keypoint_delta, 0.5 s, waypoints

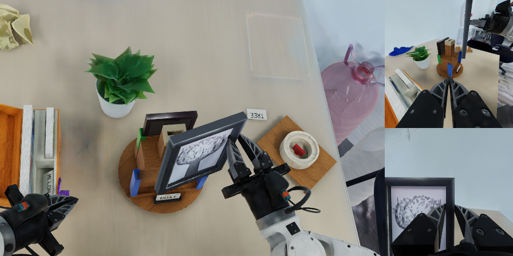R 253 869 442, -45 -9 89, 89 5 45, 18. L -56 939 319, 66 50 56, 65 0 -76, 0. Camera 1170, 17 87 47, 98 -19 0

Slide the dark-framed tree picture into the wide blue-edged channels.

R449531494571481531542480505 L500500500
